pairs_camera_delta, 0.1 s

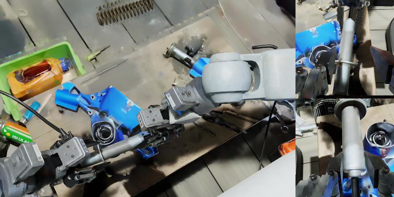R -35 108 815, -64 50 58, -38 -87 33, 30. L -102 121 726, 58 -6 81, 50 81 -30, 49. Camera 967, 0 -34 -94

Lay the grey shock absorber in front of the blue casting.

R: position x=-12 y=+13 z=+2 rotation rx=+0.1 ry=-3.1 rz=-6.1 grip=-30 | L: position x=+0 y=+0 z=+0 rotation rx=-0.1 ry=+0.0 rz=-0.1 grip=+1
